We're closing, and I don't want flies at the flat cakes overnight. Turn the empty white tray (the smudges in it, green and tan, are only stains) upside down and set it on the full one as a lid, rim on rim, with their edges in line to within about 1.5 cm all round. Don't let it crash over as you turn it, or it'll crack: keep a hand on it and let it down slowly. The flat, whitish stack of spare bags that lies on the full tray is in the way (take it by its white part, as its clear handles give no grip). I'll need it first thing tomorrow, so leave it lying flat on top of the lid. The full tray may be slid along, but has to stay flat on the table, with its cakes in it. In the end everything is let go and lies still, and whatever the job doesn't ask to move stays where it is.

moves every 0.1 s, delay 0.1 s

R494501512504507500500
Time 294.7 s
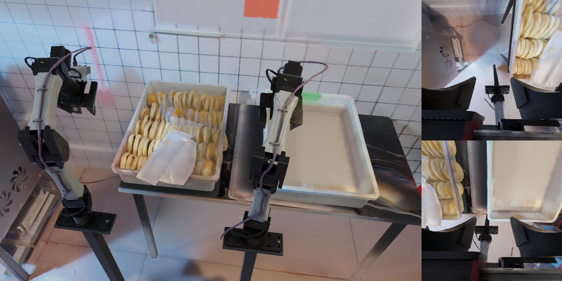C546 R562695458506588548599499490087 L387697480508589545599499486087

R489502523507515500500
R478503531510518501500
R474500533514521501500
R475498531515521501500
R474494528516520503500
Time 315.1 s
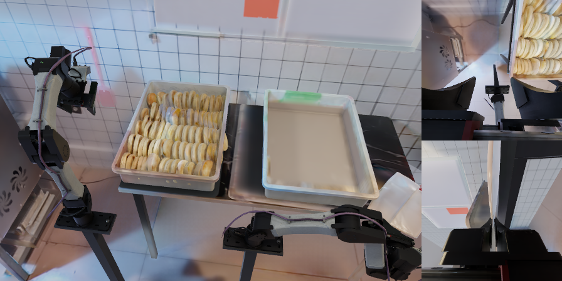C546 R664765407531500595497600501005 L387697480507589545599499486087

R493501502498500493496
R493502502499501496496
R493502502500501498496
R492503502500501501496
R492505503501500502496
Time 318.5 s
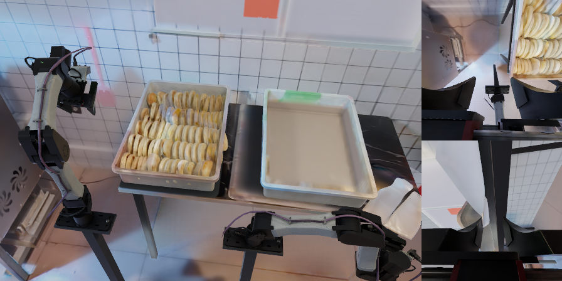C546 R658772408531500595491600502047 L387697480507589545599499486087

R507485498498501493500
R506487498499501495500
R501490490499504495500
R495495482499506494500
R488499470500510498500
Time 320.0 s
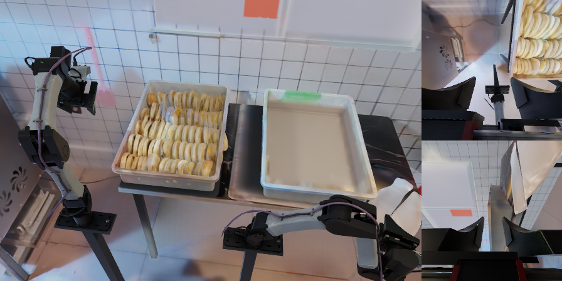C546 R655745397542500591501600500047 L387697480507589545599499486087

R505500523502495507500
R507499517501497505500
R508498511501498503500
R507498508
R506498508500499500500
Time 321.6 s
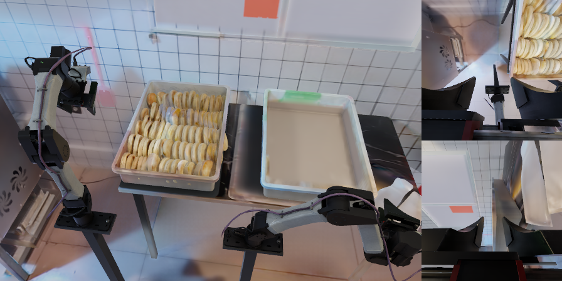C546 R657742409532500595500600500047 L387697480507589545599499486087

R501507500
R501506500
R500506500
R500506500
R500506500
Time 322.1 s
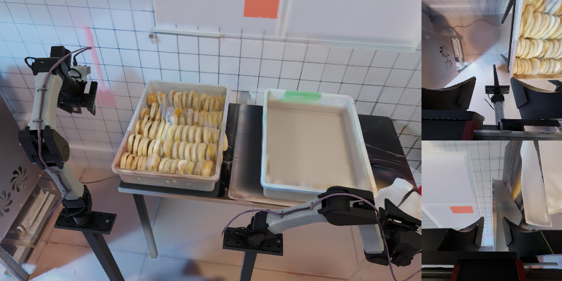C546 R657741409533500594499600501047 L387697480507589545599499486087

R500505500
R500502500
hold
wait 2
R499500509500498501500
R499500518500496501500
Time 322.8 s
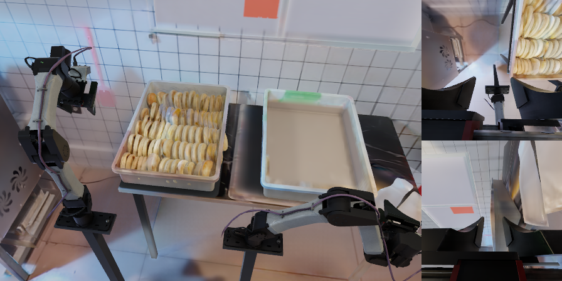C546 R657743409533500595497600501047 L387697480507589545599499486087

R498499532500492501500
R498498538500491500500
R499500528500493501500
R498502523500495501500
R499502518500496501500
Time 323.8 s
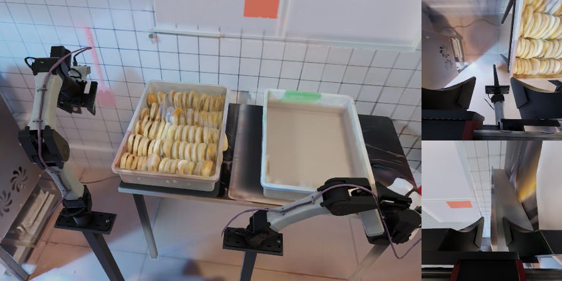C546 R656742428517500599497600500047 L387697480507589545599499486087

R498502508
R497501509500497500500
R496502509500497501500
R496502507500497501500
R496502506500497501500
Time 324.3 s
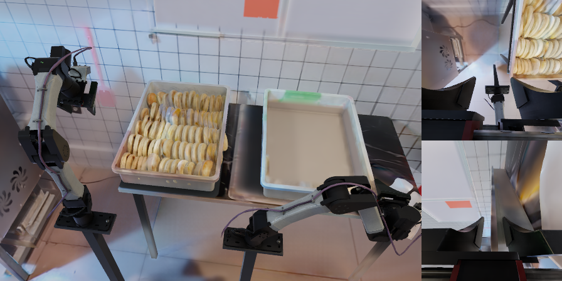C546 R656742431516500599498600500047 L387697480507589545599499486087

R495502506500497501500
R495502504500497501460
R495502503500497501460
R496502502500497501471
R496499501500498501487
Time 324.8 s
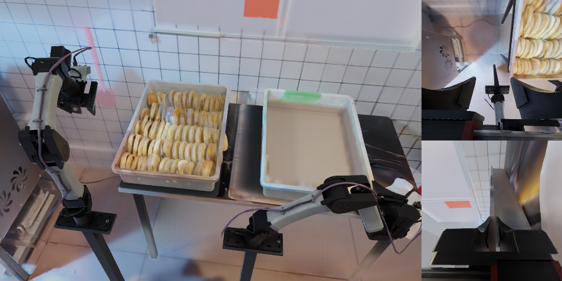C546 R656743433516500599498600500014 L387697480507589545599499486087

R496498501501498501487
R496498501501498501487
R496498501
R496498501
R496498501
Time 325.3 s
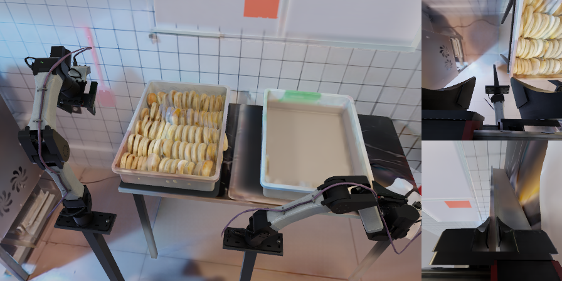C546 R656743433516500599498600500014 L387697480507589545599499486087

R496498501
R496499501
R496499501
R497498501
R497499501
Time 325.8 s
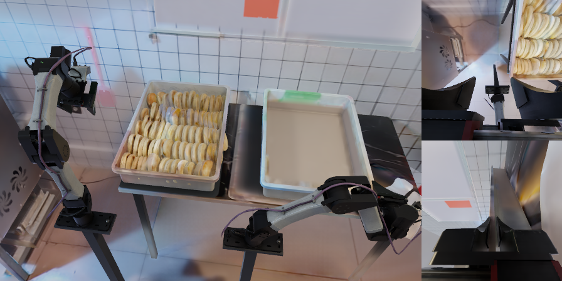C546 R656743433516500599498600501014 L387697480507589545599499486087

R497499500
R497499500
R497499500
R498499500
R498499500
R498499500
R498499500
R498499500
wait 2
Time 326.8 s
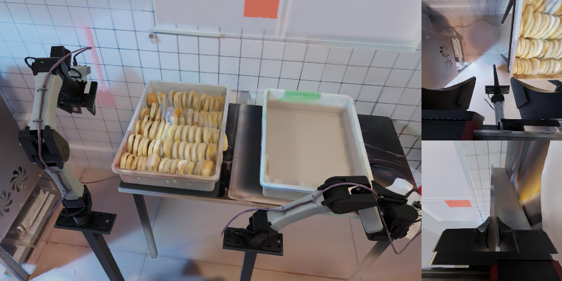C546 R656743433515500599498600501014 L387697480507589545599499486087

hold
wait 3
R498491501499500498490
R495484501498501495490
R490467502497501490490
R487452503497500485490
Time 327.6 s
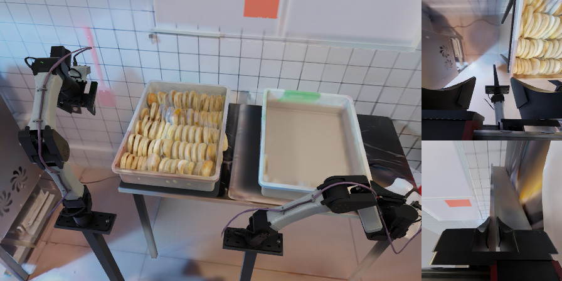C546 R654743433514500599497600500014 L387697480507589545599499486087

R484438504496500480490
R482432504496501476490
R478432503496501475490
R476436503497501476490
R474442503497501477490
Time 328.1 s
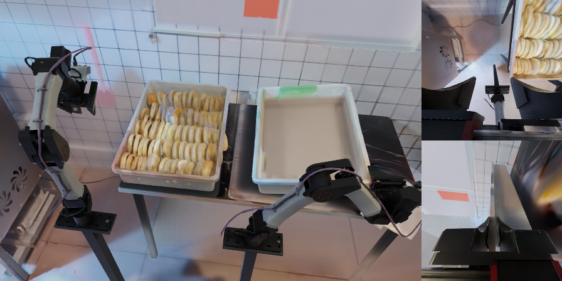C546 R646721435512501599517598497014 L387697480507589545599499486087

R471445503497502478490
R468446504497502478490
R466446505496502477490
R463448505496503477490
R461452504496503478490
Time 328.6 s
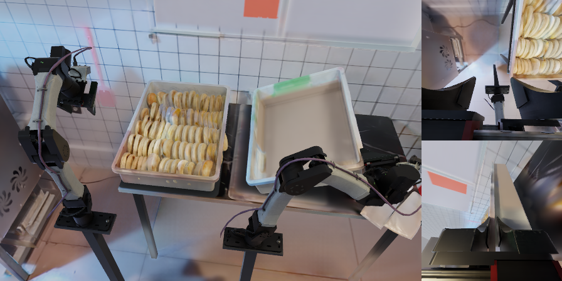C546 R634703437510501599539592495014 L387697480507589545599499486087

R458457504496504478490
R458461504496504479490
R460468503496504480490
R462473503497504481490
R470481502497504484490
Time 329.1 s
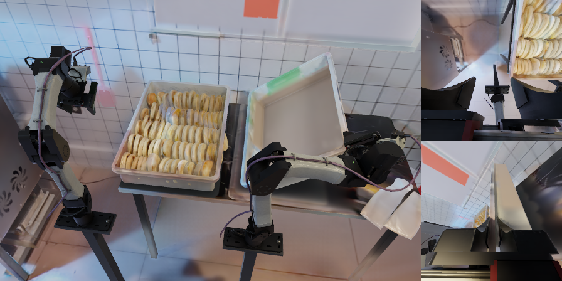C546 R614684440510502599562578492014 L387697480507589545599499486087

R471484502497505484490
R469483503496505483490
R472485502496505483490
R470485502496506481490
R469486502496506480490
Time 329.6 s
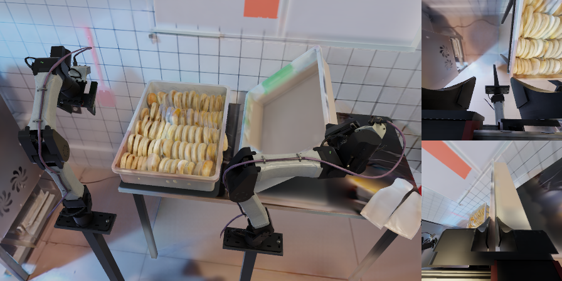C546 R599678442512504599572568489014 L387697480507589545599499486087

R475489501496506481490
R474490501495507479490
R473492502495508478490
R479494501495508479490
R478495501494508477490
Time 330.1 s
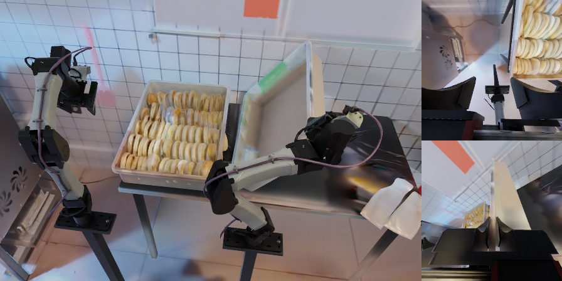C546 R584672444515505599580557485014 L387697480507589545599499486087

R478498500494508476490
R488501499494508478490
R490503499494508479490
R492503499494508479490
R491501499494508478490
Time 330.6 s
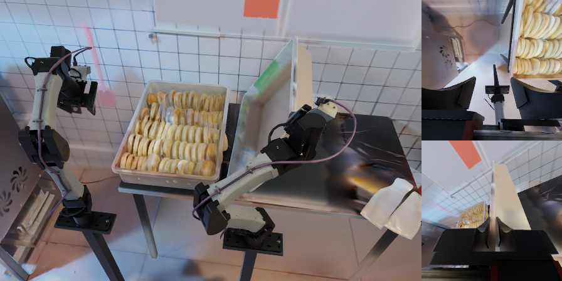C546 R569668446516502599588545484014 L387697480507589545599499486087

R493502499493508479490
R497501497494508480490
R499501497494509480490
R501501496494509481490
R503500495494509481490
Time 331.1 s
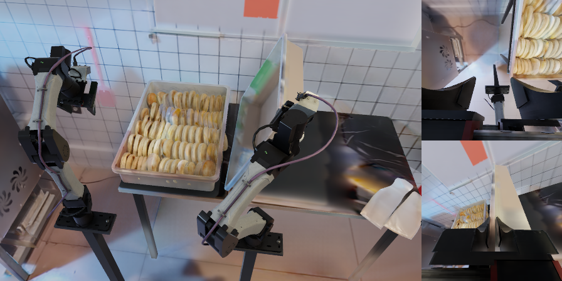C546 R559666447515501599592536485014 L387697480507589545599499486087

R505500495495510482490
R507499495495510482490
R508499494495510482490
R509498494495511482490
R509498494496511482490
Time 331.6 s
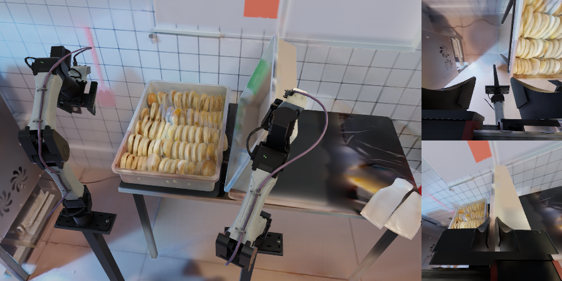C546 R553666448514501599594530486014 L387697480507589545599499486087

R510497494496511482490
R512497493496511483490
R513496493497511483490
R513495493497512483490
R512495494497512483490
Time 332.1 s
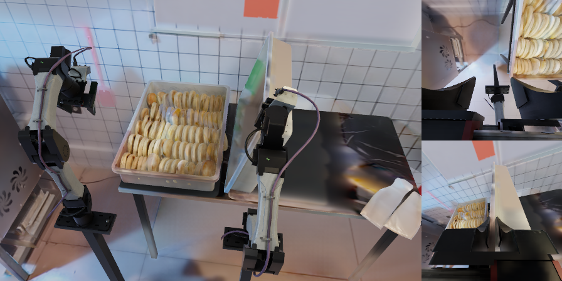C546 R548666449513502599596525487014 L387697480507589545599499486087

R513494494497512483490
R514493494498512483490
R515492495498513484490
R515492496498513484490
R514491497499514484490
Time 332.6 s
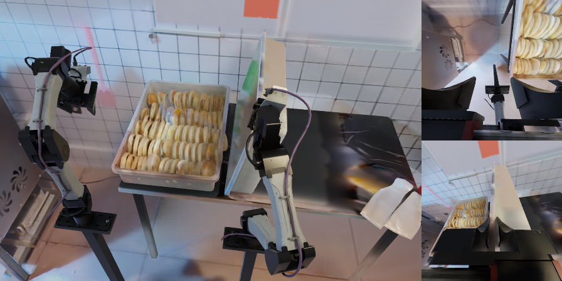C546 R543666448512502599597520488014 L387697480507589545599499486087

R513490499499513483490
R510490500499513483490
R509490501499513482490
R506489502499513481490
R505489502499513481490
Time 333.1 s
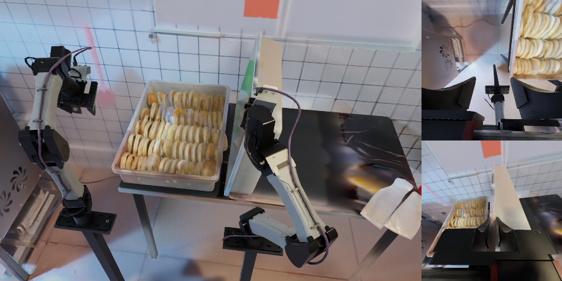C546 R538665448513501599598515487014 L387697480507589545599499486087

R501489502499513480490
R498489503499513480490
R490489504498512478490
R484489504498512477490
R494490503499512480490
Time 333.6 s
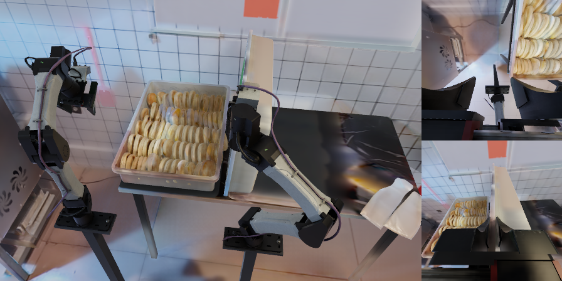C546 R527664450513500599599505487014 L387697480507589545599499486087

R492492503498511480490
R489494503498510480490
R479495504498508478490
R475498505497507477490
R473502505497506477490
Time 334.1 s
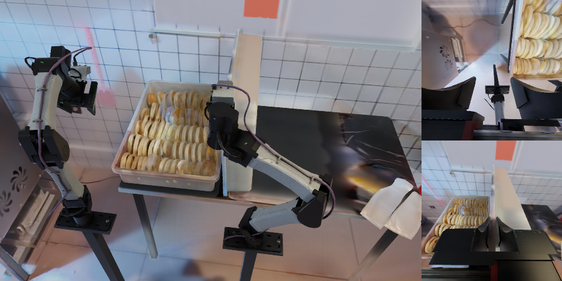C546 R514664452513499599599492487014 L387697480507589545599499486087

R472505505496505477490
R483504504497505480490
R484507504496505480490
R484511505496505480490
R483513506496504480490
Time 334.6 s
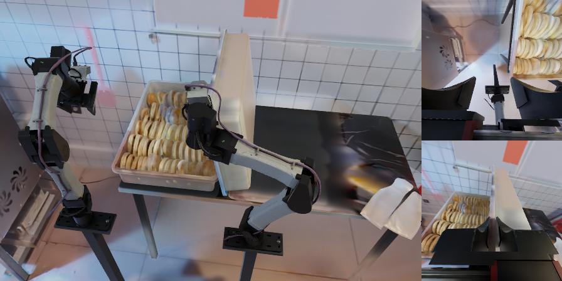C546 R501666453512499599597480488014 L387697480507589545599499486087

R484513505496504480490
R489513505496505482490
R492513504496505484490
R493513504496504485490
R494514504496504485490
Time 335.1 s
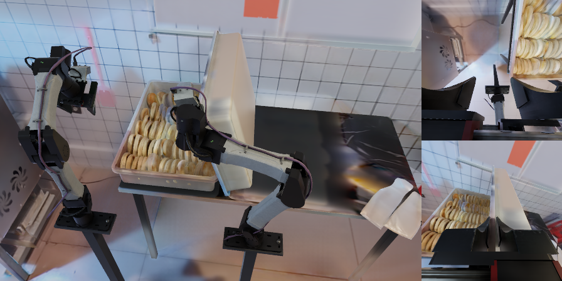C546 R494668454510499599595472490014 L387697480507589545599499486087

R494514504496504485490
R493515504496504485490
R492516504496503485490
R493516504496503485490
R495515504496503486490
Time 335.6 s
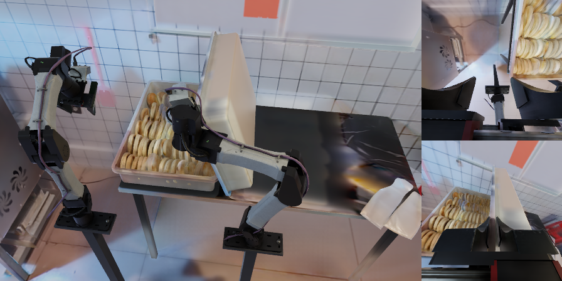C546 R492669454510500599595469490014 L387697480507589545599499486087

R496515504497503487490
R497514503497503487490
R497514503497503487490
R497514503497503487490
R497514503497503487490
R499513503497503488490
